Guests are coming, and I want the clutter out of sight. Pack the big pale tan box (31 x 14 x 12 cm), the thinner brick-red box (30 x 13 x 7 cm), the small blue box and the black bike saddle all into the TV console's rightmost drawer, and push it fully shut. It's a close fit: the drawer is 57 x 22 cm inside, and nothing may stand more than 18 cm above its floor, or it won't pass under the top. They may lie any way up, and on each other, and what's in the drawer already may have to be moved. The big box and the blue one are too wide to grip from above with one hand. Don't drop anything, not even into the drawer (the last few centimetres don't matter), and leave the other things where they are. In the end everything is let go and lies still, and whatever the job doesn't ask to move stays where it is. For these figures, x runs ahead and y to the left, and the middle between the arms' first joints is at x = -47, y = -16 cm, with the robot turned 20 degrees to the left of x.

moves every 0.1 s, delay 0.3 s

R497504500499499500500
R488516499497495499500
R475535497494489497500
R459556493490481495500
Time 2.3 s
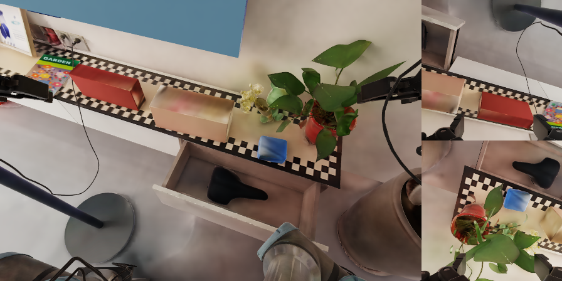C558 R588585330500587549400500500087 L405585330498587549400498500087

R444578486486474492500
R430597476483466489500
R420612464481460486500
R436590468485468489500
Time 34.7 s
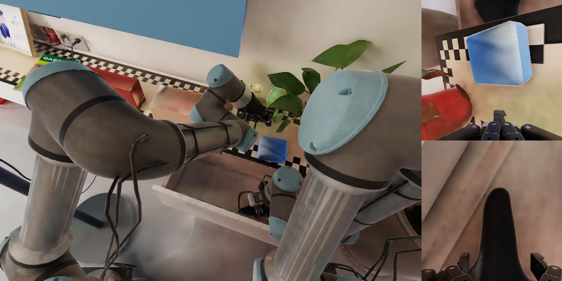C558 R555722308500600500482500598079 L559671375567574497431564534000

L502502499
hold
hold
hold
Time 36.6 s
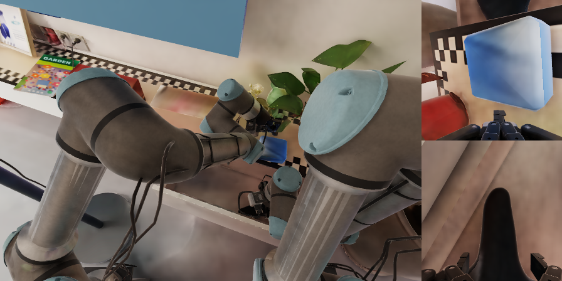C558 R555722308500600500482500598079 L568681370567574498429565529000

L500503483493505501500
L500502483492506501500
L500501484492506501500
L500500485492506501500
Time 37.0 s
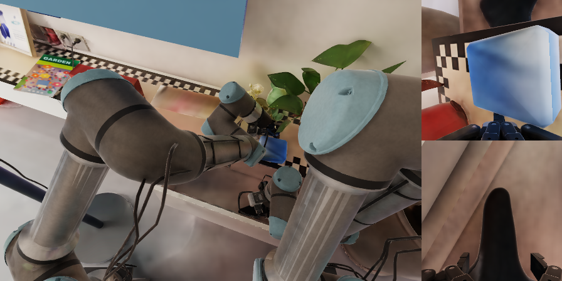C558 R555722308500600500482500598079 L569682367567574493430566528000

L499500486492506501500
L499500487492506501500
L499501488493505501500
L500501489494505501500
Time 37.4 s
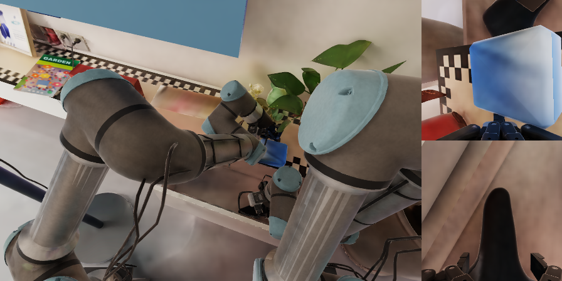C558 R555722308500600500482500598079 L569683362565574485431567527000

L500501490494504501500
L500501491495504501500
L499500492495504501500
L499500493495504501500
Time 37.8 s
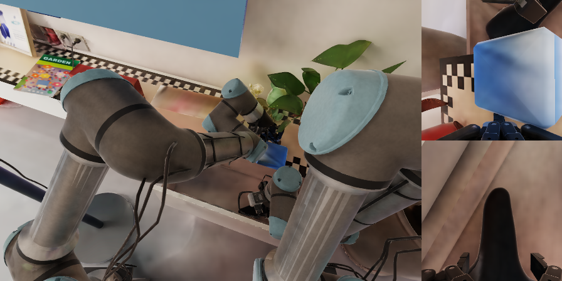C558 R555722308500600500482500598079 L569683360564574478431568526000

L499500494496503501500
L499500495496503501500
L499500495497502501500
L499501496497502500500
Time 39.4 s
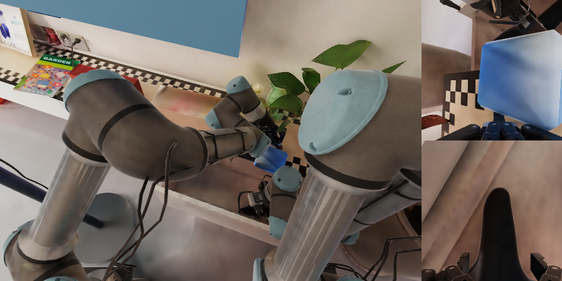C558 R555722308500600500482500598079 L569683354560572464432569525000

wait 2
L498500499
L498500498
L498500497
L498499496
L495497501499500500500
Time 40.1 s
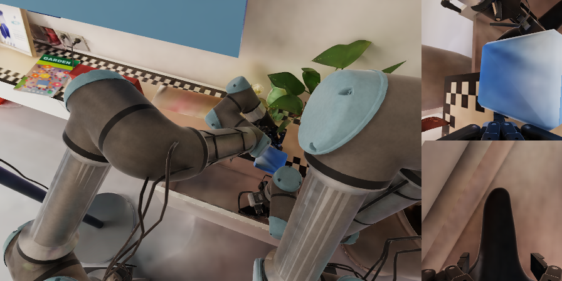C558 R555722308500600500482500598079 L569683353560571463432569524000

L492495506
L489494511498500501500
L487493515
L487491515
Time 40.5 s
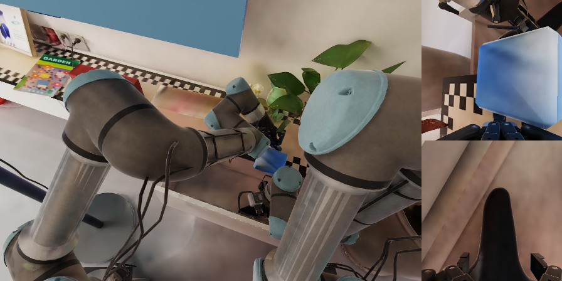C558 R555722308500600500482500598079 L568684353559571463432569524000

L487489515
L487486512501500500500
L488483510503500499500
L489481507504500498500
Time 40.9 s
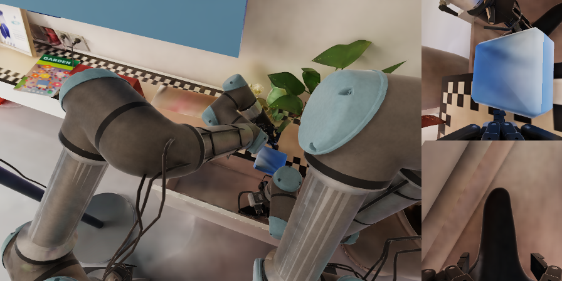C558 R555722308500600500482500598079 L565683356559571462431569523000

L489479504505500497500
L490478502506500497500
L490477502507500497500
L490476502507500497500
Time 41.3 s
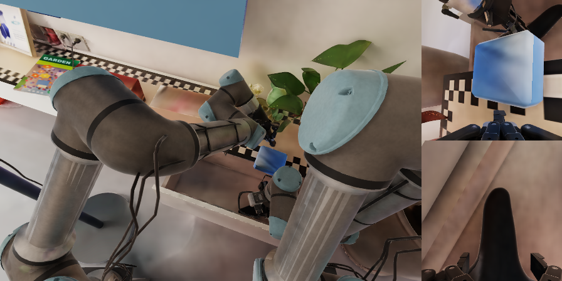C558 R555722308500600500482500598079 L562680358559572463432569524000

L490476502507500497500
L490476502507500497500
L490476501507500497500
L490476501507500496500
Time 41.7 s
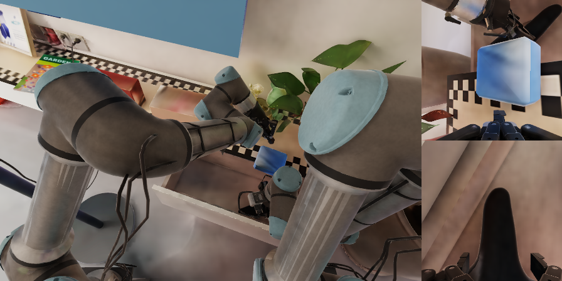C558 R555722308500600500482500598079 L560674358561572466433569528000

L490477501507500496500
L490477501507500496500
L490477501507500497500
L490476501507500497500
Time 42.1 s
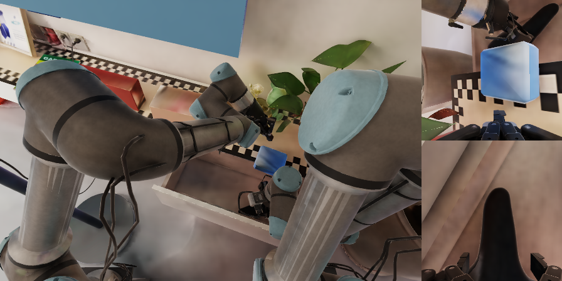C558 R555722308500600500482500598079 L557669358563572470435570531000

L490476501508500497500
L490476502508500497500
L490476502508499497500
L490476502507499497500
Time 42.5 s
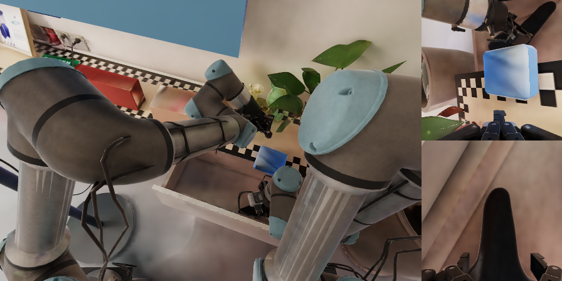C558 R555722308500600500482500598079 L555664358565572474437569535000

L490476501507499496500
L490476501507500496500
L490476501507500496500
L490476501507500497500
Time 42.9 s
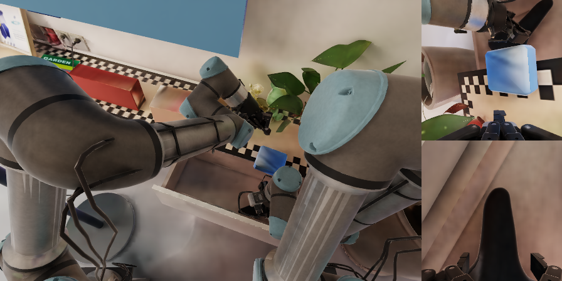C558 R555722308500600500482500598079 L552659359567571478439569539000

L490476501507500497500
L490476501507500497500
L490476501507500497500
L490477501507500497500
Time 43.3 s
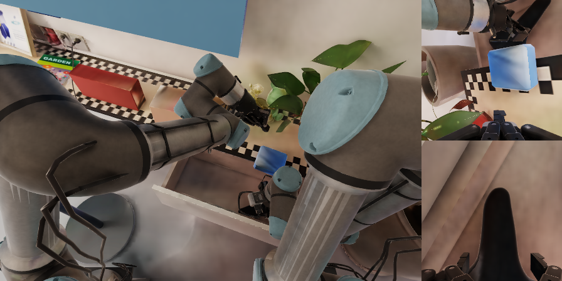C558 R555722308500600500482500598079 L550655359568571481441569542000

L490477501507500497500
L490477501507500496500
L490476501507500496500
L490476501507500496500
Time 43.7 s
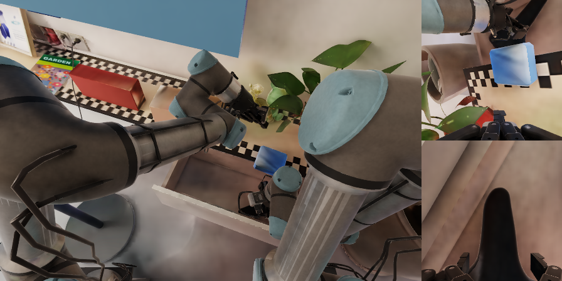C558 R555722308500600500482500598079 L548650359570570485442568546000

L490476501507500497500
L492481501506499498500
L495486501504499498500
L497491501503499499500
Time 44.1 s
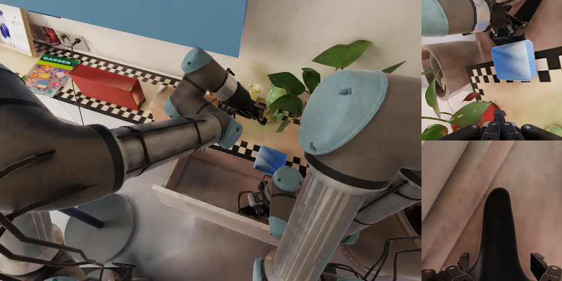C558 R555722308500600500482500598079 L545644359572568489445567550000

L498494501
L499496501
L499497500
L500497500
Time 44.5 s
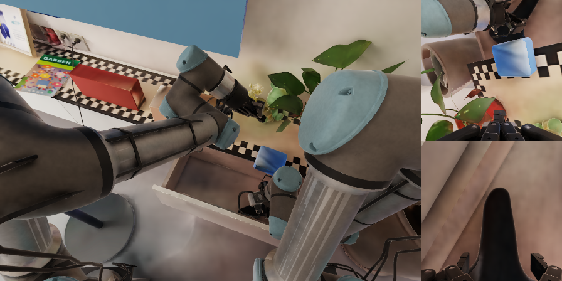C558 R555722308500600500482500598079 L544641359573568492445566552000

L500498500
hold
hold
hold
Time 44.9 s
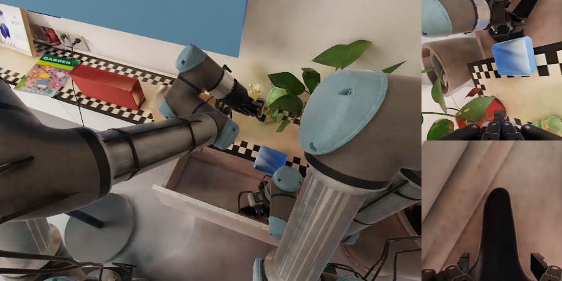C558 R555722308500600500482500598079 L544640359573567492445565552000

hold
L498501502499499500500
L490503508497495502500
L477506518495488504500
L460509529492480506500
L443511540489471508500
L426514548486462510500
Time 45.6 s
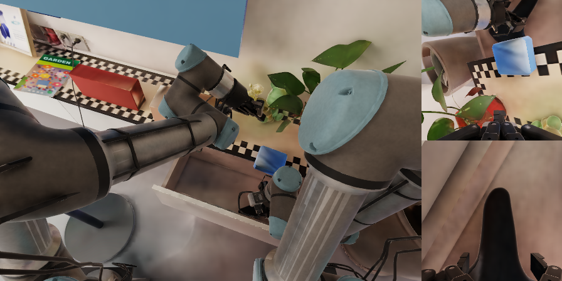C558 R555722308500600500482500598079 L543641360573568493444566550000

L410515554483455511500
L395517557481448511500
L382517557481443510500
L406513543485455507500
